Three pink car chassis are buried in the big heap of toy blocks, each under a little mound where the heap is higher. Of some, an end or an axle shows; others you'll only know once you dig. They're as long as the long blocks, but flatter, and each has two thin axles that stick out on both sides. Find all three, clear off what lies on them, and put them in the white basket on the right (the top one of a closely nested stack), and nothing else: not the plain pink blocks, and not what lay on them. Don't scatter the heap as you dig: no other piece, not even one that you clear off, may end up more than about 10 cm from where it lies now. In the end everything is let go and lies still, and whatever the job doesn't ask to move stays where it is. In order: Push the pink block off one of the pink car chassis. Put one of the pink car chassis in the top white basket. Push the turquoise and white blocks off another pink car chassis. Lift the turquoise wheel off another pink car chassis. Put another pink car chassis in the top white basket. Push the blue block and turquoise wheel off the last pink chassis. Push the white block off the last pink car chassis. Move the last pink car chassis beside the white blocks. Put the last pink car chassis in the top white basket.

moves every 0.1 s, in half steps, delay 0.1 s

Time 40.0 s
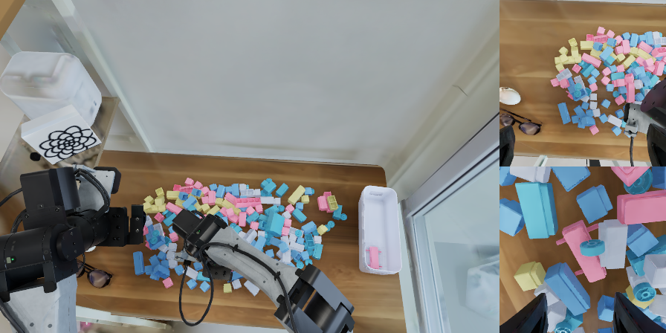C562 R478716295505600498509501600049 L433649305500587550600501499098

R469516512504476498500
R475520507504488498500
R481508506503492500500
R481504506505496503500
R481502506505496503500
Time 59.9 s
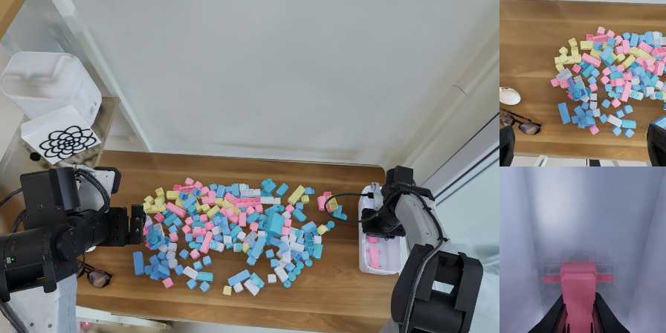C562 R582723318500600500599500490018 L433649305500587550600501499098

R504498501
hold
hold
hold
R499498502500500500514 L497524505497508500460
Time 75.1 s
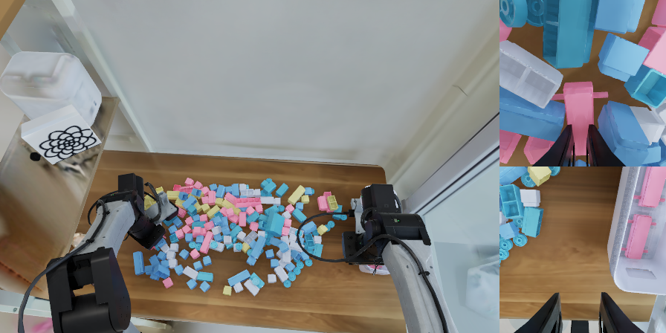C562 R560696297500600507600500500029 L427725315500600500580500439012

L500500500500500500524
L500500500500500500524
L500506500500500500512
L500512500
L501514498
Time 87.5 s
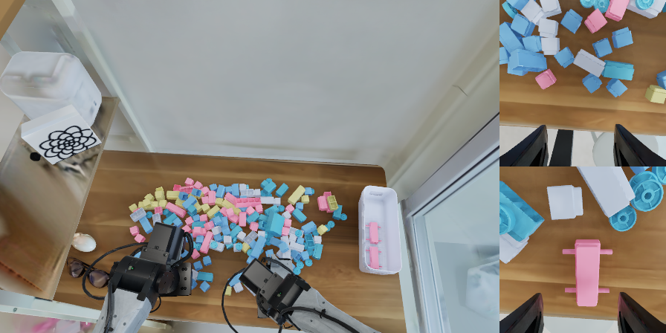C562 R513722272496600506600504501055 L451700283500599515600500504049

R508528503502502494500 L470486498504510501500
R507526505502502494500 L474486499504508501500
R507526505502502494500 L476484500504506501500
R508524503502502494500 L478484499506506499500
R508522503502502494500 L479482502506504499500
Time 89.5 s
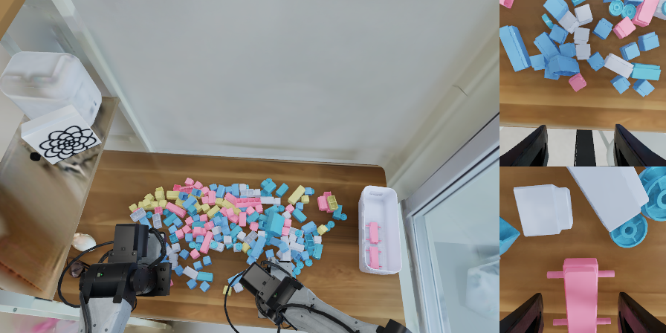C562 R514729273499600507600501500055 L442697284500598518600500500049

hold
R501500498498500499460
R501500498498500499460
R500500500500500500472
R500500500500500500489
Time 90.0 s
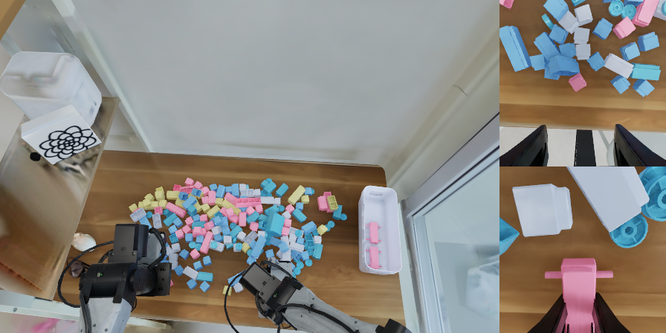C562 R514729272499600507600501500018 L442697284500598518600500500049

R500498500500500500490
R498498499500500500490
R500470500
R501444498
R499418509
R489398526509500511490
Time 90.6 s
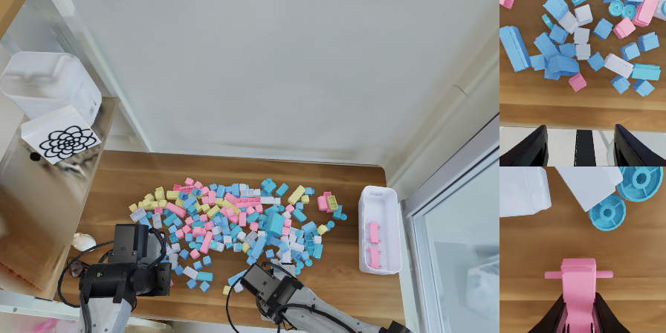C562 R517724270504600504600496500018 L442697284500598518600500500049

R502404541509500511490
R518414550507500510490
R534428556507498507490
R540436558507496507490
R546446563507494507490
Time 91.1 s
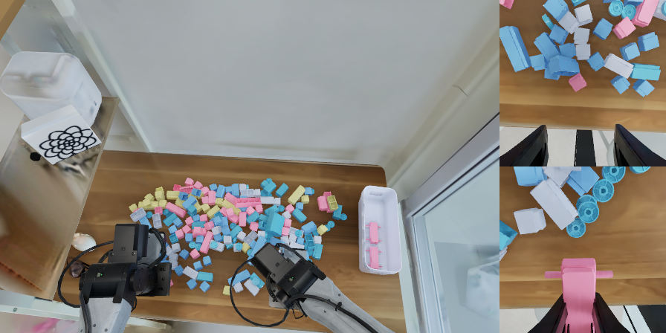C562 R523711278503600505600497494018 L442697284500598518600500500049

R548452564507492507490
R551458563507490507490
R552462562505490506490
R553466563504490505490
R553470563504490505490
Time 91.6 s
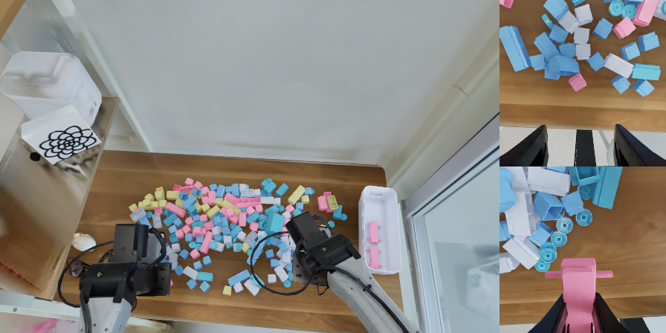C562 R536705291502600507600498490018 L442697284500598518600500500049

R553474560502490504490
R553474560501490506490
R553474563501490506490
R553474563502490504490
R555474561504490505490
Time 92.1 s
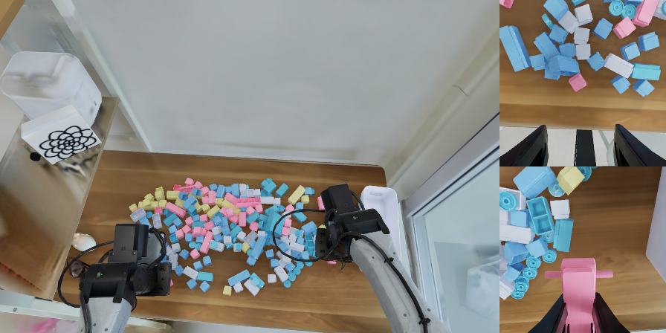C562 R550702303503600506599498489018 L442697284500598518600500500049

R555474561504492505490
R556472562504492505490
R556474562502492504490
R556474562504494505490
R558476564504494505490
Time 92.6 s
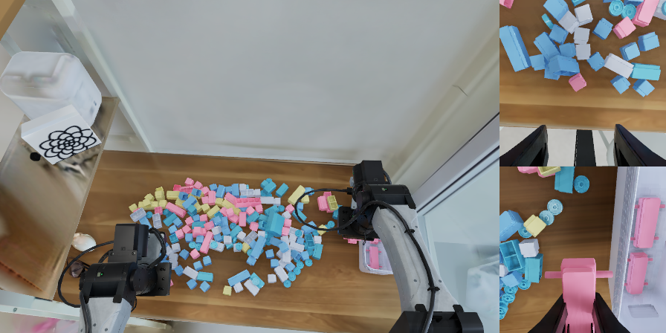C562 R563699314503600506599498488018 L442697284500598518600500500049

R558478564504494505490
R557482565504494505490
R558486564504494505490
R558488564504496505490
R557496561504496505490
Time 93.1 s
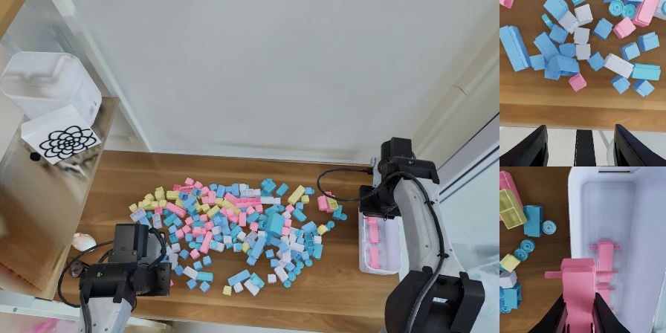C562 R577698327503600506599498486018 L442697284500598518600500500049

R556504560505496503490
R539532542504496505490
R522556528504494505490
R506568516504494505490
R497574500498494506490
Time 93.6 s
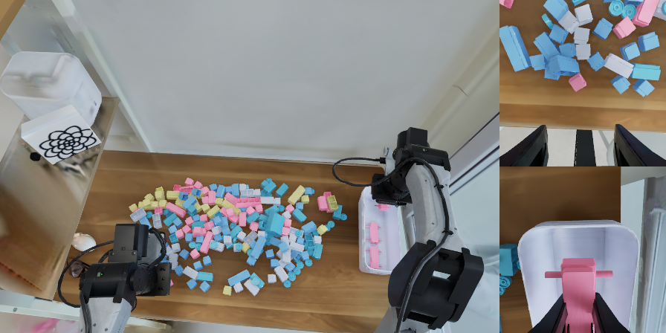C562 R585705335504600509599497486018 L442697284500598518600500500049

R495562497495496507490
R497552498498496506490
R497544500501498506490
R497538498498498506490
R497528498498498506490
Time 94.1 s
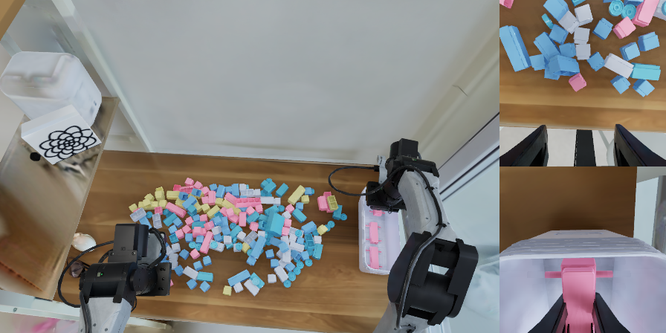C562 R585715335503600507599498487018 L442697284500598518600500500049

R496526499498498506490
R497524500501498506490
R497526500501498506490
R497526498498498506490
R497526498498498506490
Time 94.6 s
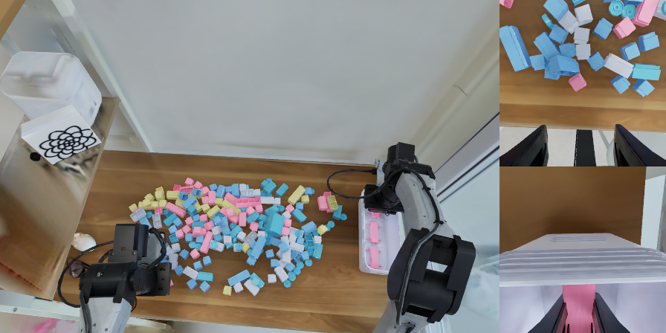C562 R585719335503600507599498487018 L442697284500598518600500500049

R496524499501498506490
R496518499501498506490
R496512499499498504490
R497508500501498506490
R497508500501498506490
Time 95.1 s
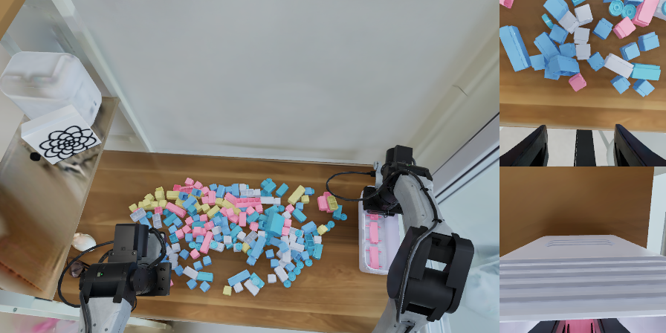C562 R585721335503600507599498487018 L442697284500598518600500500049

R497508500501498506490
R497506500501498506490
R497506500
R498504499
hold
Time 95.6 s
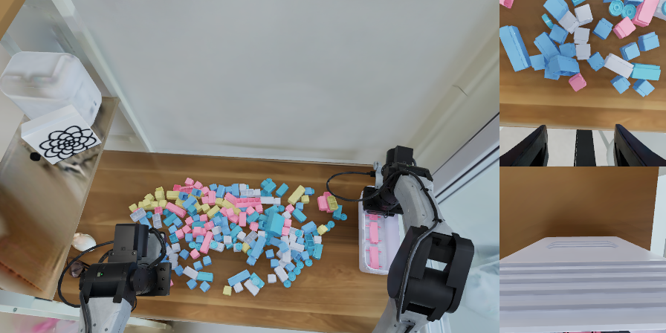C562 R584722335501600507599500487018 L442697284500598518600500500049

hold
hold
hold
R500500500498500499514
R502500501498500499512
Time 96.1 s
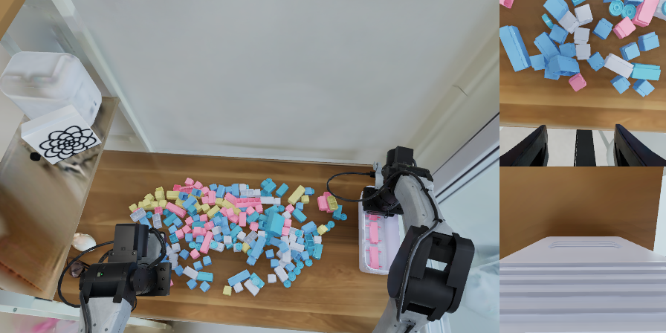C562 R584722335501600507599500488020 L442697284500598518600500500049

R502474504498500499508
R503446510
R506418516
R506404522510500497500
R506400516508500499500
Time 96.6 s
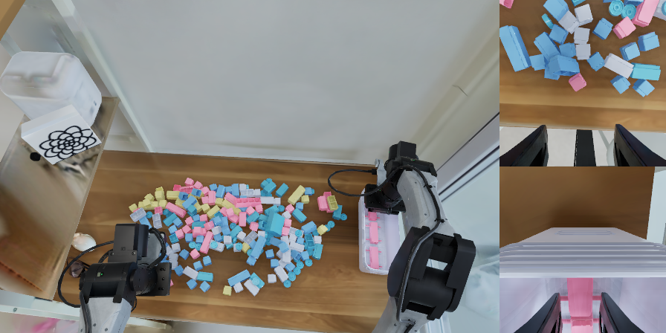C562 R584716334500600504599501488029 L442697284500598518600500500049

R505394513510500497500
R506388516512500497500
R502388514512500497500
R503412512512500497500
R503440512512500497500
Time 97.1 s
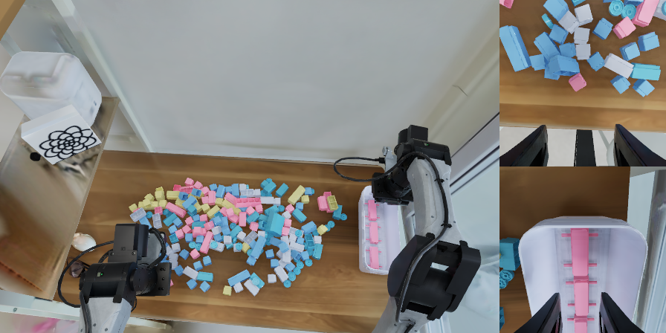C562 R584701336500600504599501488029 L442697284500598518600500500049

R501460506510500497500
R500464503507500497500
R500464503507500497500
R501468506510500497500
R500476503507500497500
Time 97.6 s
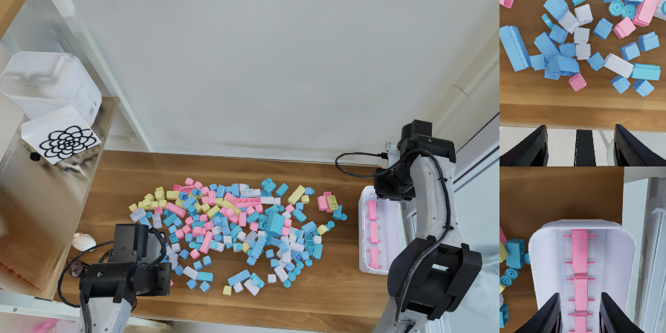C562 R584698336500600505599501488029 L442697284500598518600500500049

R500480500
R500488500
R500496500
hold
hold
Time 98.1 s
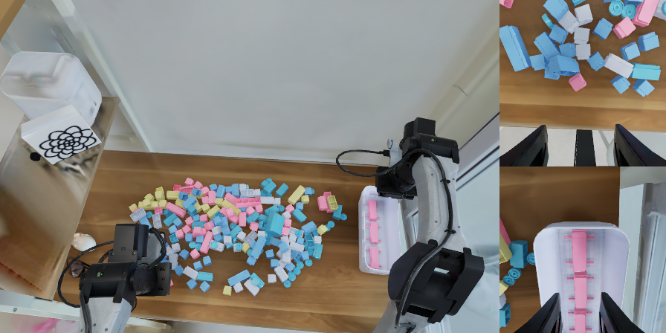C562 R585696336501600507599500488029 L442697284500598518600500500049

hold
hold
hold
hold
hold
